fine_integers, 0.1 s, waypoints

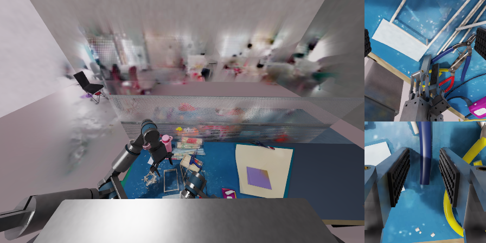R 236 -31 17, 20 -3 -98, -13 -99 0, 29. L 339 105 201, -13 -15 -98, 71 -71 1, 92. Base. Camera 52 4 866, 75 -1 -66, -1 -100 0
23584,-3121,1715,31060,-2095,3206,2919,33920,10500,20110,28138,11643,-2772,9227,0,0,0

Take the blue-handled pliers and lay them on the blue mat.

23574,-3111,1736,31072,-2073,3188,0,33927,10548,20087,28066,11566,-2802,9228,-3,-1,5
